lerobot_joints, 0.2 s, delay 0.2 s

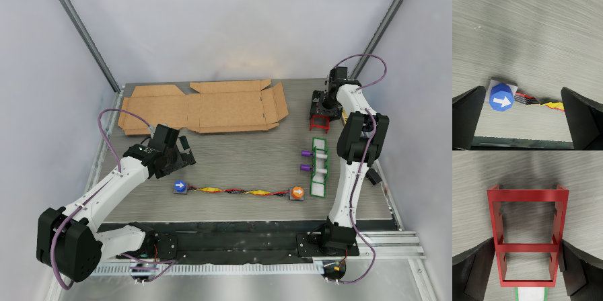R joints -9 137 119 -48 2 4, 526 -387 35, 39 -9 -92, -23 -97 0, 71. L joints -24 70 50 -40 -11 -42, 262 201 106, 51 -3 -86, 31 -92 22, 93. Camera -112 24 853, 50 1 -87, -1 -100 -2
{"right_j1.pos": -8.9, "right_j2.pos": 137.4, "right_j3.pos": 119.0, "right_j4.pos": -48.0, "right_j5.pos": 1.6, "right_j6.pos": 4.2, "right_grip.pos": 76, "left_j1.pos": -24.2, "left_j2.pos": 70.0, "left_j3.pos": 49.9, "left_j4.pos": -39.8, "left_j5.pos": -10.7, "left_j6.pos": -42.2, "left_grip.pos": 100}

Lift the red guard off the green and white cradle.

{"right_j1.pos": -9.0, "right_j2.pos": 137.4, "right_j3.pos": 119.0, "right_j4.pos": -47.9, "right_j5.pos": 1.6, "right_j6.pos": 4.2, "right_grip.pos": 94, "left_j1.pos": -22.7, "left_j2.pos": 68.6, "left_j3.pos": 49.8, "left_j4.pos": -41.0, "left_j5.pos": -9.4, "left_j6.pos": -37.4, "left_grip.pos": 88}
